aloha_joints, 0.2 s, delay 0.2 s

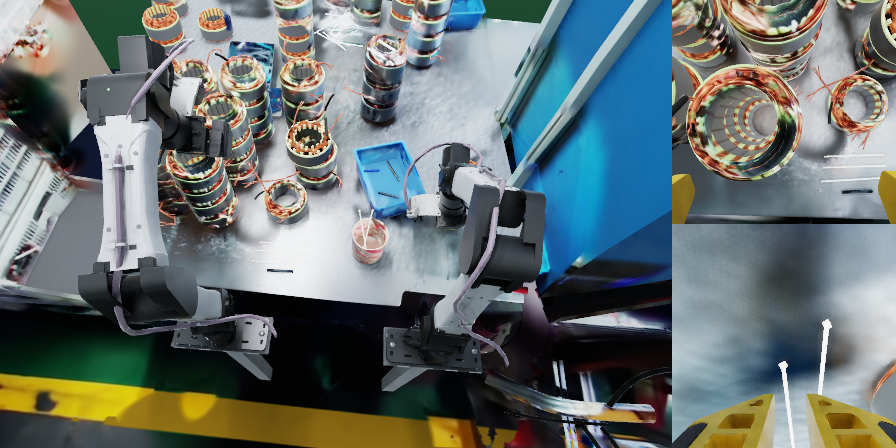R joints -3 98 55 -36 12 -94, 322 -281 41, 18 -21 -96, 98 1 19, 14. L joints 12 77 97 -83 6 10, 278 273 318, 47 1 -88, 1 -100 -1, 94. Camera -177 -14 878, 48 2 -88, 8 -100 2
[0.207, 1.343, 1.690, -1.441, 0.098, 0.182, 1.00, -0.056, 1.703, 0.960, -0.629, 0.208, -1.633, 0.15]

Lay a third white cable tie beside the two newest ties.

[0.207, 1.343, 1.690, -1.441, 0.098, 0.182, 1.00, -0.003, 1.476, 0.972, -0.792, 0.009, -1.256, 0.15]
